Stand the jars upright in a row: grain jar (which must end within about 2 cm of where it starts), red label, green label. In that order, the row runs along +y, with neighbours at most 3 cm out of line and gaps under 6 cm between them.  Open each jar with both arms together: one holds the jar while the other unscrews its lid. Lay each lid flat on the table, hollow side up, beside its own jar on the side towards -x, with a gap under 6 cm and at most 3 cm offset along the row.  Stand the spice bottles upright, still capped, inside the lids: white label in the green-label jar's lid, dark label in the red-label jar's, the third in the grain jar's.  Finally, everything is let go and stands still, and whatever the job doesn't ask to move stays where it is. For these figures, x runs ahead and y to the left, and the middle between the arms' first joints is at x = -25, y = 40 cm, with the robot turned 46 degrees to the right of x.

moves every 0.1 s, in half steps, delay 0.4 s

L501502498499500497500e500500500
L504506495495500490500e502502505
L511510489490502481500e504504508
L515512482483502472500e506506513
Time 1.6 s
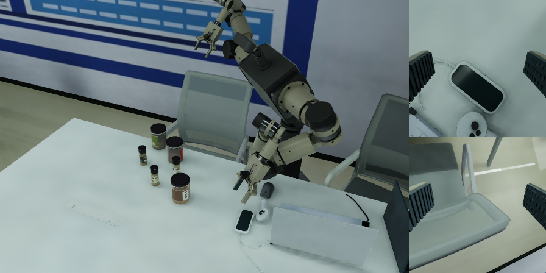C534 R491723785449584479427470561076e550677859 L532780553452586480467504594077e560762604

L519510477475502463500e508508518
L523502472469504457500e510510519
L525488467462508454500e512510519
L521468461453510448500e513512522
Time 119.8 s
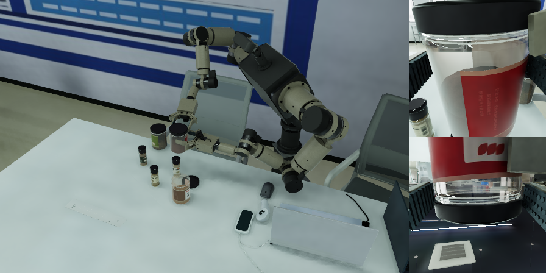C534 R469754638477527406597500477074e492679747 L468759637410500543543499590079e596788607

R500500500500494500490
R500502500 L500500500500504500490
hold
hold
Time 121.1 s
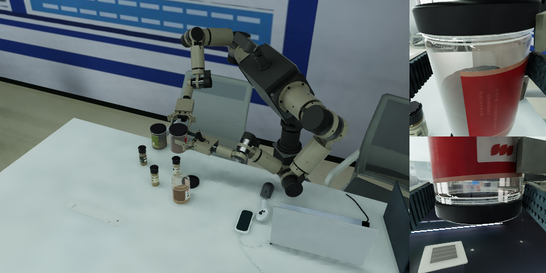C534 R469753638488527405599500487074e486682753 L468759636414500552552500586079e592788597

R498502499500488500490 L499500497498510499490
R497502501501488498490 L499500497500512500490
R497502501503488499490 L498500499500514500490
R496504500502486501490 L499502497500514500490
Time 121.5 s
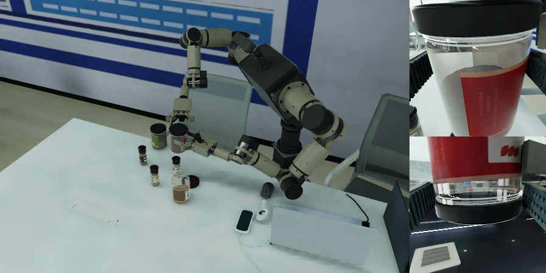C534 R469753638496527404600501496074e482685757 L468759637419500559559499581079e589787590

R496502500500486500490 L499500497500514500490
R495504502501486498490 L499500497498516499490
R496504500502484501490 L497500497498516499490
R494504500502484501490 L495500496500516500490
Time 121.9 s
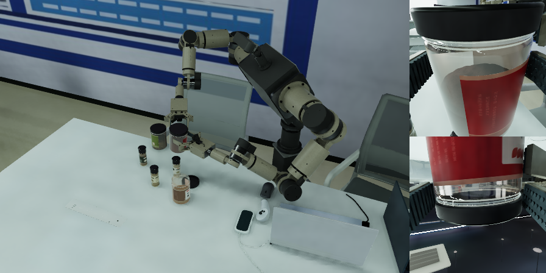C534 R469753638505527404600500505074e478690761 L468759637425500566566499575079e586785584

R494504500503482499490 L497500497500518500490
R494504500502482501490 L498502495501518498490
R494506500501484503490 L498500495501516498490
R494506500499486502490 L496500494501514498490
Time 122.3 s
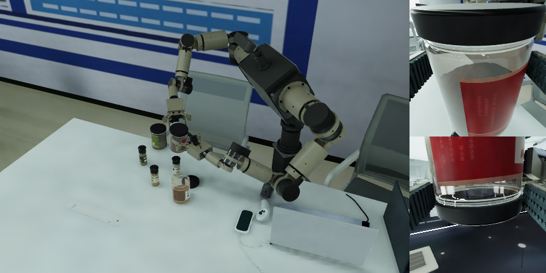C534 R469753638517527405598500518074e476695762 L468759637434500575575500566079e580781578

R494504498500486500490 L495500496501514498490
R494504498502490501490 L495500496499512497490
R494504498501492503490 L496502494499508497490
R496502499501494503490 L498500495
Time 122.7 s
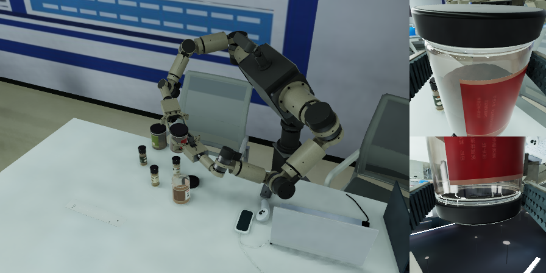C534 R469753638531527409595500532073e477701757 L468759637446500584584500554079e573775574

R496502499502498501490 L498502495501502498490
R498502499 L497502497
L495500496
L498500495
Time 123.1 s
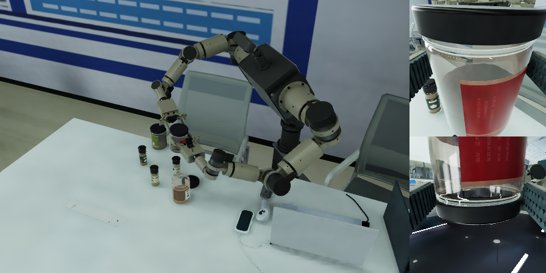C534 R468754638539527412592500540073e478707752 L468759637453500589589500547079e568770573

L498502495
L497502497
L497500497
L498500495
